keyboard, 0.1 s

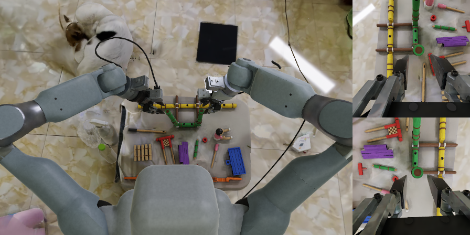R 118 1076 443, -32 95 -1, -7 -1 100, 33. L -52 1073 443, 53 85 0, 1 0 -100, 33. Camera 1285, 0 94 35, 100 0 0

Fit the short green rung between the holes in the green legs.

R> a2 r3 s7 i1 q7 l1 L> a17 f4 s1 l6
